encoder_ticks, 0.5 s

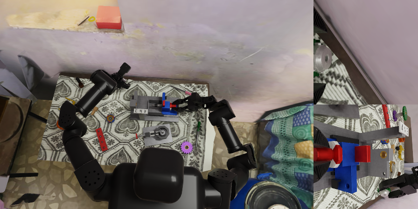R joints -27 -39 31 -94 -15 16 71, 449 -82 85, -2 86 -50, 100 2 -1, 22. L joints -72 40 -74 -75 58 61 -3, 624 261 28, 45 -9 -89, -56 -81 -20, 81. Camera 68 15 1243, 32 1 -95, 6 -100 1
1738,1605,2401,980,1872,2234,2856,22,1234,2506,1204,1197,2711,2747,2018,81

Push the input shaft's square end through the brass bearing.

1738,1605,2401,980,1872,2234,2856,0,1236,2509,1204,1197,2711,2744,2017,20
